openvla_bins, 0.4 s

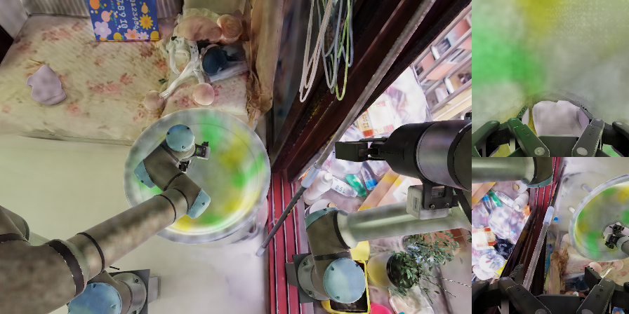R 236 -23 462, -9 -10 99, -99 9 -8, 88. L -195 -1 967, -13 17 98, -13 97 -19, 78. Camera 1362, 5 -40 -92

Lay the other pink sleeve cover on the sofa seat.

128 128 128 128 128 128 255 127 130 137 128 128 128 110
